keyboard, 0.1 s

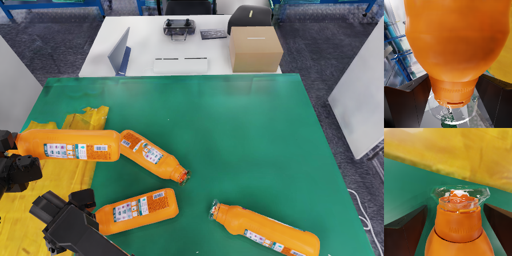R -306 694 155, -26 94 23, -27 -30 91, 73. L -467 495 313, -19 26 95, -20 93 -30, 48. Camera 726, -1 81 58, 100 2 0

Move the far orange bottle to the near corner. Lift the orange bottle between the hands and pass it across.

R> z2 L> x43
